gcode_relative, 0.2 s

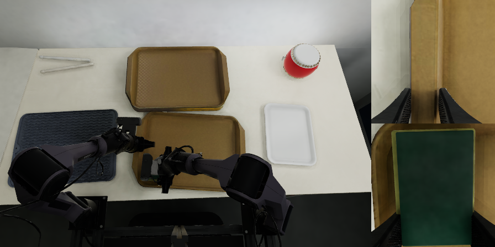R 143 57 23, 1 26 -96, 100 -2 0, 57. L 244 159 39, 25 -10 -96, -2 -99 10, 27. Camera -12 -13 942, 36 -1 -93, 3 -100 2

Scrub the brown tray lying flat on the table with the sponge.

T1 G91 G1 X11.6 Y-7.4 Z8.7 A0.1 B0.1 C-0.2 S15.2
T2 G91 G1 X0.0 Y0.0 Z0.0 A0.0 B0.0 C0.0 S0.0
